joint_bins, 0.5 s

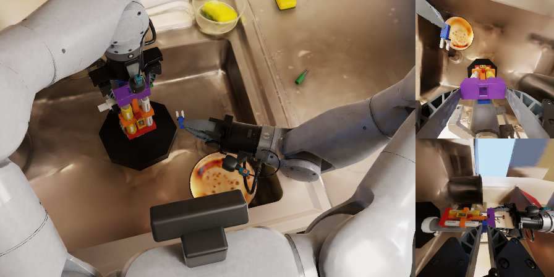R joints 24 -42 -76 -123 -12 7 -59, 349 -25 314, 45 89 3, -3 -2 100, 7. L joints -49 -81 55 -86 -38 -32 -60, 443 76 348, 4 4 -100, -27 96 3, 73. Camera -71 19 1115, 43 -9 -90, -21 -98 0

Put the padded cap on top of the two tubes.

128 128 128 128 128 128 128 0 129 128 128 128 131 128 131 100
